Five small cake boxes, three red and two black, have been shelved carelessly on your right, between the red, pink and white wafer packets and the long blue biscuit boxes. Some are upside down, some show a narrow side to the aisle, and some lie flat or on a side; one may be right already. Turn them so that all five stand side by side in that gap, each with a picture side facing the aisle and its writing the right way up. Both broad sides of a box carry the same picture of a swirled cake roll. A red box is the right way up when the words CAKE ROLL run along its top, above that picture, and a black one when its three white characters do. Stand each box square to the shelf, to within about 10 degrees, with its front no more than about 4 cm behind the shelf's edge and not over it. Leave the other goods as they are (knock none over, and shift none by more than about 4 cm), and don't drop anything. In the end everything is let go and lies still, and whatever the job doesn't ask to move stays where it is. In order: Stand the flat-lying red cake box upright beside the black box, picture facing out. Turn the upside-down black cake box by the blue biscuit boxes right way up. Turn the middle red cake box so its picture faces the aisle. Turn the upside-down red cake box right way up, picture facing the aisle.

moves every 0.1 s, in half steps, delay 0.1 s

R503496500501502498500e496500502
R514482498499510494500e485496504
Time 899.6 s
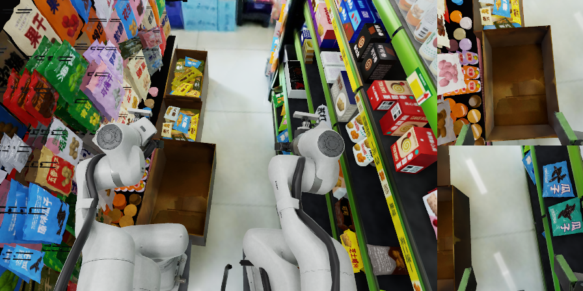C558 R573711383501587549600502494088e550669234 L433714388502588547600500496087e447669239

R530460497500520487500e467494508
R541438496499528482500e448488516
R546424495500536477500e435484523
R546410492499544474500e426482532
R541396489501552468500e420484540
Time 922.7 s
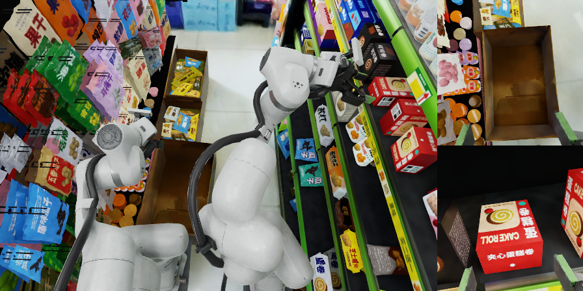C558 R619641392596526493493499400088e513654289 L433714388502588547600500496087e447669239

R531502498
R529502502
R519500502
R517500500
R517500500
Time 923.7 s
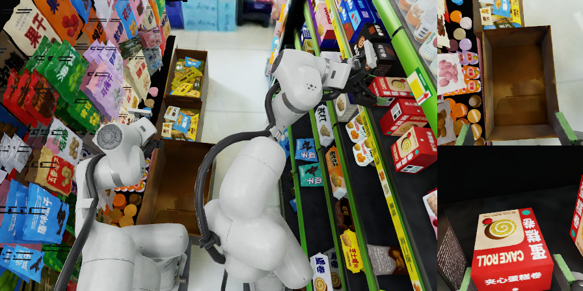C558 R629643392596526494494500400074e515653291 L433714388502588547600500496087e447669239

R503500500500500500460
R502500501500500500460
R502500501500500500460
R500500503500500500460
hold
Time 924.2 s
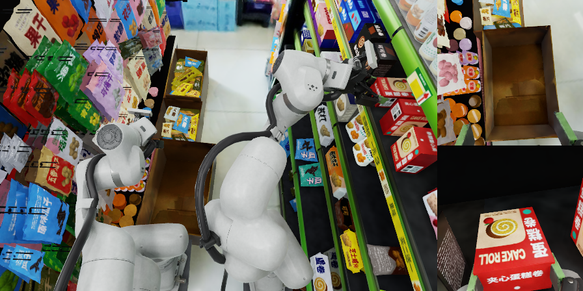C558 R629643392596526493493500400072e515653290 L433714388502588547600500496087e446667240

R485490504 L528496513492502491484
R469480504 L555490524485504484484
R462476501 L564486531482506481487
R448484499 L558484529483506482500
R436494502 L556486522484506481500
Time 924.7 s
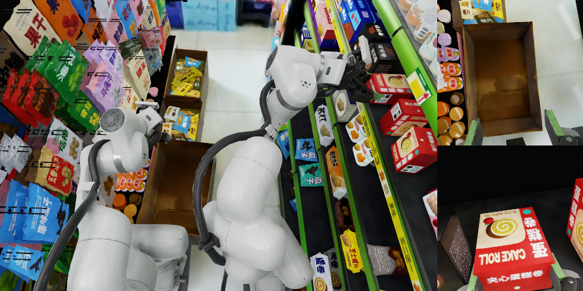C558 R622639393596526494494500400072e514653290 L445713393514592536599488493072e442660249

R423498502 L561486526483506480500
R456498499 L536492519488504489500
R462498501 L534490518488504489500
R450496503 L545488517486504485500
R422494504 L564486525482506481500
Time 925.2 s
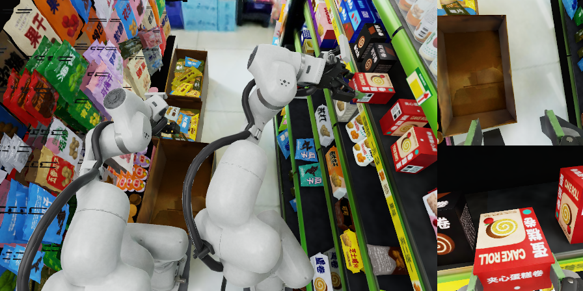C558 R607639394596526494494500400072e510656287 L457710398528593524596473492072e439652261

R450496497 L536492522490504490500
R462506504499496502490 L534488518490504487500
R455512513498492503490 L548486516486504482500
R429512514498490503490 L564486528482506481500
R443520512498486506490 L564488535483506482500
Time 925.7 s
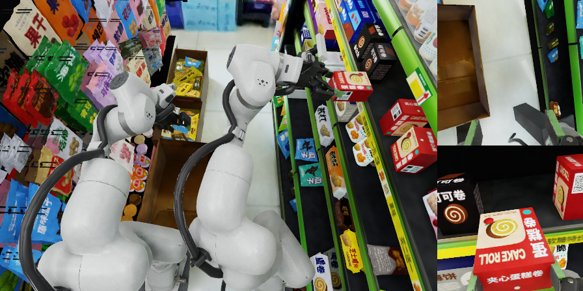C558 R591641396596528498499498400072e509657284 L471708404542590511591459492072e437646275

R467530520496480509490 L561482529483506480500
R482532521496478509490 L555482524483506480500
R478532519496478509490 L558486529482506481500
R478534519496476509490 L561486529482506481500
R484532518496476509490 L558484526483506482500
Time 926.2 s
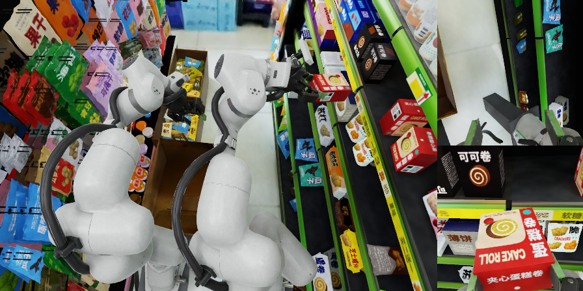C558 R584649402592536515519494402072e511657277 L487705411557582495582443496072e439643294

R486532519496478509490 L557484528484506481500
R482532521497478510490 L561482529483506480500
R482532521497478510490 L558486529484506481500
R483534520496476509490 L558486529483506482500
R482534521496476509490 L560482527483506480500
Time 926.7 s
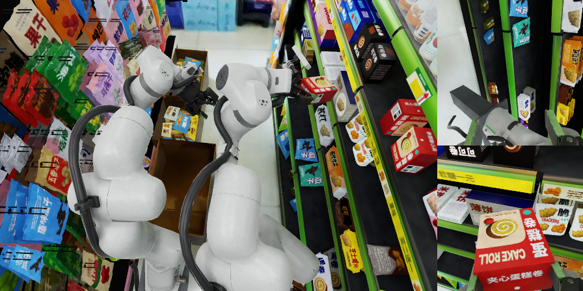C558 R578659408582546533541493409072e517656270 L504701418571568479570428503072e445644314

R482532521497478508490 L557482528483506482500
R483532520496478509490 L557486531483506482500
R482532521497476510490 L561482529482506481500
R482532521497478510490 L557484528484506481500
R483532520496478509490 L557486531484506481500
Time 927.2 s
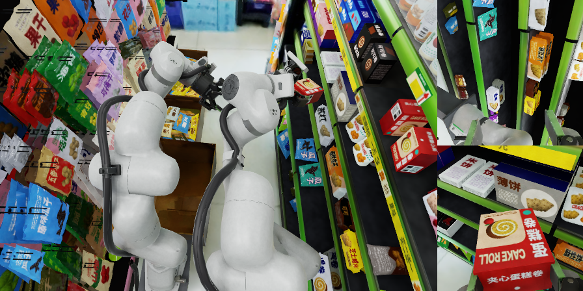C558 R574667413571553546557494418072e522655266 L518698425579552467558419510072e450648329

R480534523494476511490 L560482527482506481500
R482532521497476510490 L557482528483506482500
R483532520496478509490 L557484531483506482500
R480532520496476509490 L558480529483506480500
R480530523497478510490 L556484529484506481500
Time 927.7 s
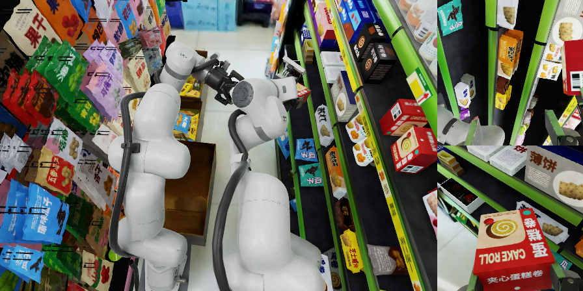C558 R568676419556561556574495432072e530652265 L533694432584532456544413521072e455658345

R482532521497478510490 L558486529483506482500
R480532520496478509490 L557482528483506482500
R481528518496478509490 L552482527484506481500
R492514511498486506490 L531490518491504488500
R496504505 L523490512493504492500
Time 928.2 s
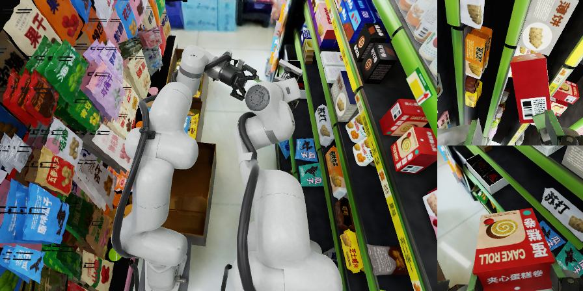C558 R564684424540567562584499447072e537650265 L547692438585513450532410531072e459669358

L522486511493502492500
L528492513492504491500
L523498512493504492500
L516492509495502494500
L510490507495500496500
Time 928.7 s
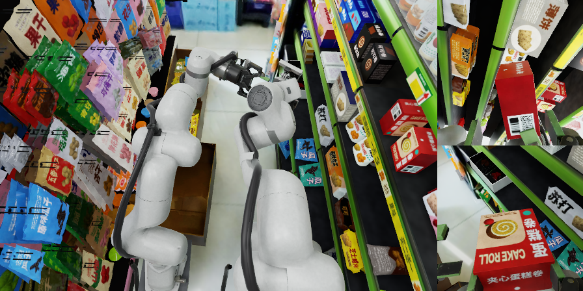C558 R564684424540567563585499447072e538650265 L553690441585505447527411536072e461676364

L511494506495502496500
L514494508496502495500
L514496508496502495500
L509496504
L504496501
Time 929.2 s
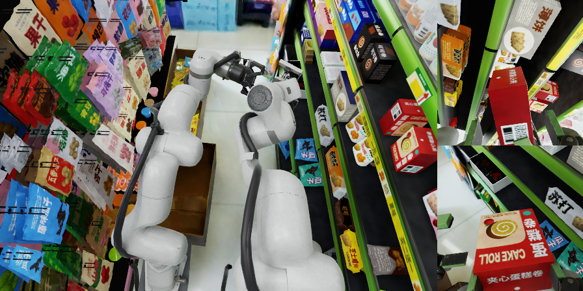C558 R564684424540567563585500447072e538650265 L555690442585500447525411538072e462680366

hold
hold
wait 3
L527504488
L552508474
L560510470500498503500
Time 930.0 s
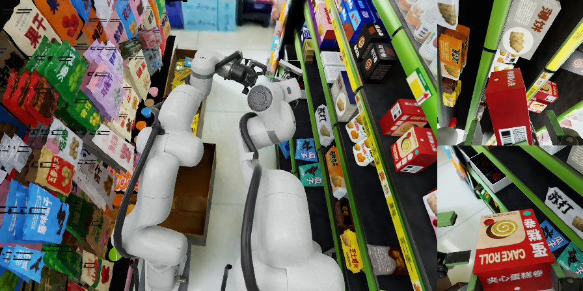C558 R564684424540567563585500447072e537650265 L561690440584500446525411539072e463679365

L546506475
L531502478
L522504484500500500460
L514504491500500500460
L500500497501500498460
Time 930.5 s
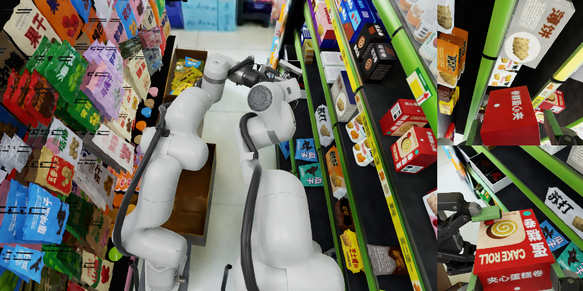C558 R564684424540567563585500447072e537650265 L570691435585501447525411539059e467676362

L496500499501500498460
R500500497500500500516 L500498497500500500460
R498498496500500500516 L500496497500500500460
R502486501508500496516 L500498497462498524460
R506474509517500490509 L498500499424498548460
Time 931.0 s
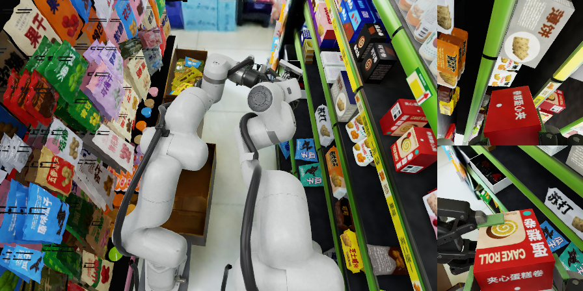C558 R564682424540566564585500447087e536650265 L569691435585501447531419549044e467676362

R510472513521500488500 L500498500423498549490
R509482512517500490500 L500496500434500541490
R507484510513500492500 L500498500448500533490
R504490505506502495500 L499500502472500517490
R504492505505502496500 L499498502476500515490
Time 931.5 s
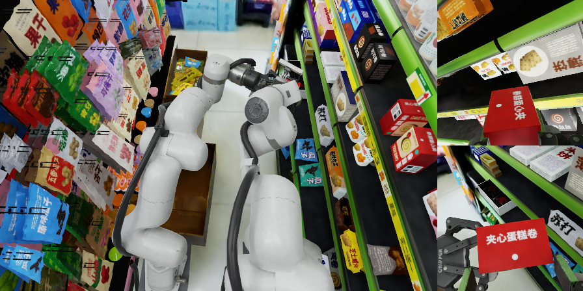C558 R566677427544553572585501447088e532652264 L570691435585501448550469581044e467675361

R504488505508500496500 L499498502466500522490
R505484506510500493500 L500498500462500524490
R505488506509500494500 L499500502462500524490
R502490507508500496500 L499500502471500518490
R502494504 L499500502449500531490
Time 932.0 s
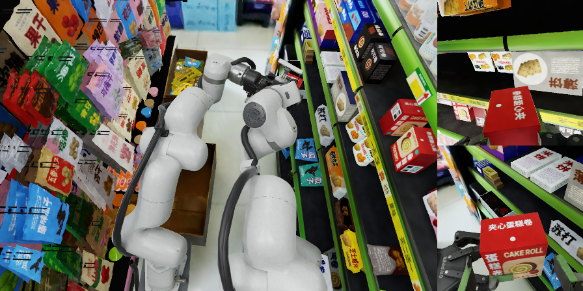C558 R567674428546546576585501448088e529653264 L570691435585501448552507585044e466676361

L500498500421500548490
L498498499452500531490
L497496500490500507490
hold
hold
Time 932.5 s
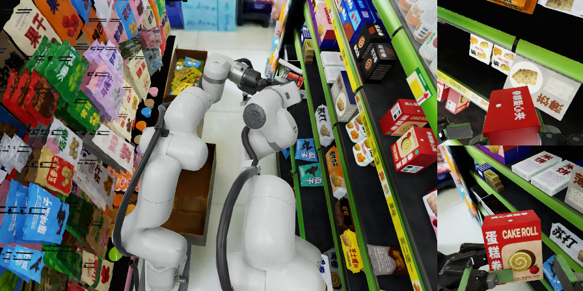C558 R567674428546545576585501448088e529652265 L569691435585502448546546576044e466676362

hold
hold
R514508518499500504500
R526516535496498509500
R524512535497498508500
R516508529
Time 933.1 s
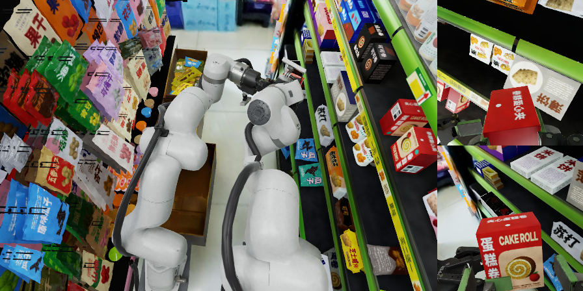C558 R571677433544549575585504448088e531650269 L569691435585501448546546576044e466676362

R507510520
R512516524
R510510520
R506504515
R503504512
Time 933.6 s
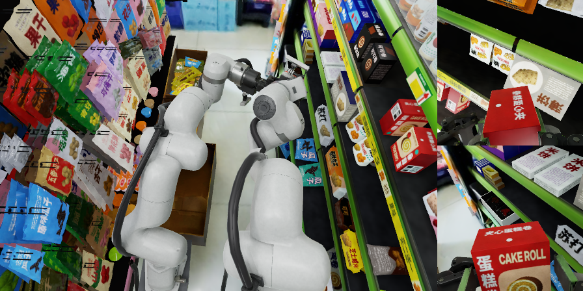C558 R573679437544549575585504448088e532648275 L569691435585501448546546576044e466676362

R508508516
R510506517
R508504513
R505506514
R505506514
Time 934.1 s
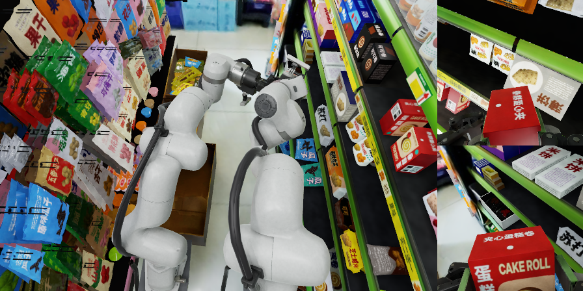C558 R575681440544549575585504448088e532647278 L569691435585501448546546576044e466676362

R503502510
R502498504
hold
hold
hold
R499500502500498500460
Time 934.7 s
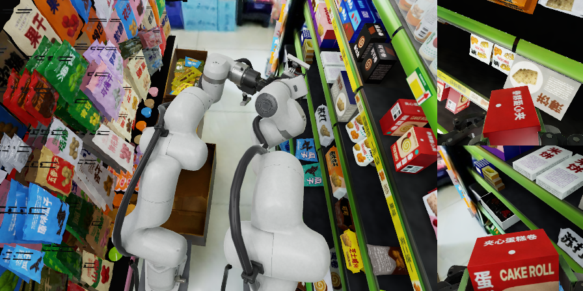C558 R575681441544549575585504448086e532647279 L569691435585501448546546576044e466676362

R500500503500498500460
R500502503500500500460
R502502501500500500460
R502502501500500500460 L498500499501500498527
R502502501500500500460 L497500500501500498527
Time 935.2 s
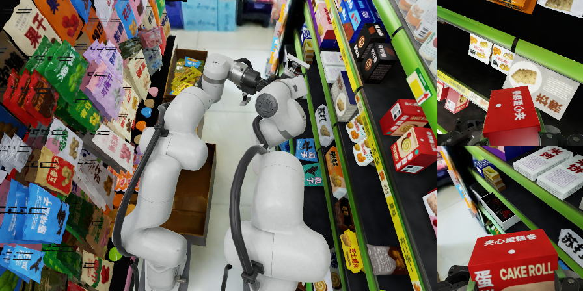C558 R575681441544548576585504448073e532647279 L569691435585501448546546576044e466676362

R502502501500500500460 L471498516500500500527
L448500533499500502520
R513478482502512494490 L436502542500500500511
R525456464504522491490 L451508535
R525452456504526488490 L472506527
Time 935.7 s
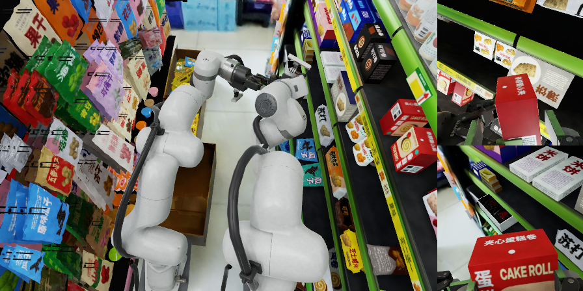C558 R579676437553545572580501440073e528649278 L557691442585500448547545576072e462679365

R521458458506524489490 L489502514
R530460460506526489490 L497502508
R528456463504522488490 L503506502
R523458462503524490490 L502506504
R529456459504526491490 L501506506
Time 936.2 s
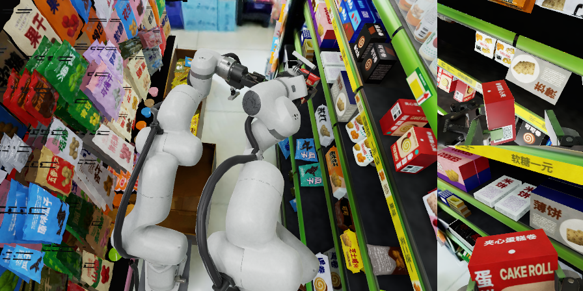C558 R585667428569538561567498426073e518654274 L556690443585500447547545576072e461681366

R526456462506524489490 L501506506
R522458461506522489490 L500504503
R527456458504526488490
R526456462503524490490
R522458464504524491490
